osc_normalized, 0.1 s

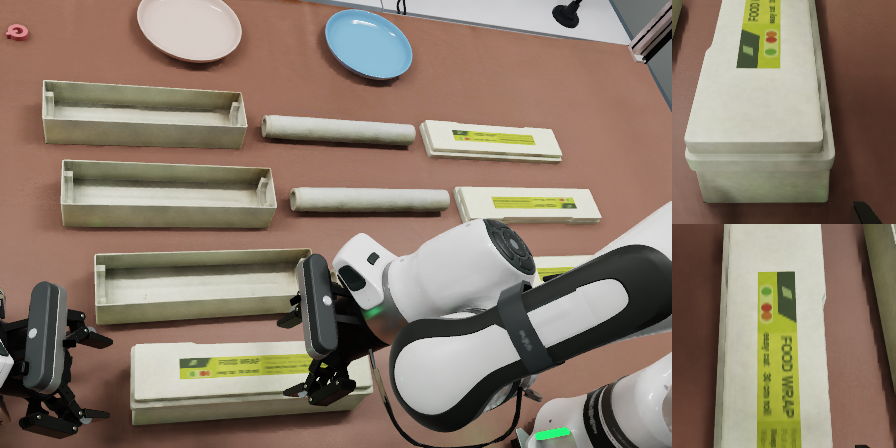R 137 -52 123, 2 43 -90, 100 -4 0, 88. L 144 168 63, -3 -76 -65, -100 4 0, 89. Camera -113 183 892, 48 -36 -80, -17 -93 32

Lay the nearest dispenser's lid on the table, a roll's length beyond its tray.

[0.002, 0.016, -0.037, 0.000, 0.000, 0.000, -0.99, -0.005, -0.022, -0.021, -0.003, -0.002, 0.001, -1.00]
